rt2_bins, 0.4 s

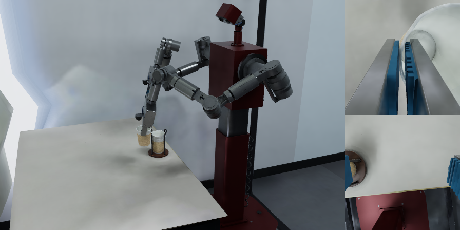R 403 -197 242, 30 6 -95, -15 -98 -11, 74. L 513 91 174, 16 -28 -95, -29 -93 23, 4. Camera 946 1680 857, -32 -88 -34, -94 34 0

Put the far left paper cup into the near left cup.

0 128 128 128 128 128 128 0 107 110 163 133 128 123 251
